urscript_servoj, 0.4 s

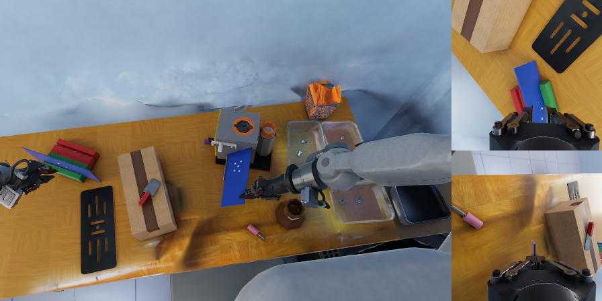R joints 64 51 -138 116 -9 17 12, 369 -48 126, 8 70 -71, 19 68 70, 3. L joints 91 17 -36 -92 17 -25 27, 502 496 152, 44 -14 -89, -64 65 -41, 22. Camera 103 34 990, 44 -6 -90, -13 -99 0
servoj([1.1172, 0.8851, -2.4002, 2.0252, -0.1488, 0.2991, 0.2107]) # right
rq_move(247) # right
servoj([1.5852, 0.2898, -0.6209, -1.6015, 0.2996, -0.4403, 0.4766]) # left
rq_move(193) # left

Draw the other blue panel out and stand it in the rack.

servoj([1.1372, 0.8310, -2.4129, 2.1953, -0.1809, 0.1672, 0.1627]) # right
rq_move(255) # right
servoj([0.9977, 0.3635, 0.1725, -1.8039, 0.4842, -0.5214, -0.1828]) # left
rq_move(192) # left
